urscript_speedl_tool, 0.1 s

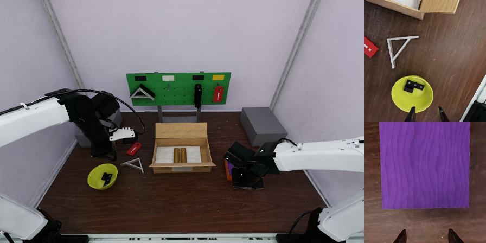R 231 613 364, 3 96 30, 100 -1 -8, 45. L -243 476 389, 16 98 8, 33 2 -94, 24. Camera 664, 0 63 77, 100 0 0

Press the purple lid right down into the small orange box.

speedl(in_tool([0.023, -0.006, 0.019, 0.00, 0.00, 0.00]), a=5) # right
rq_move(135) # right
speedl(in_tool([0.000, 0.000, 0.000, 0.00, 0.00, 0.00]), a=5) # left
rq_move(190) # left
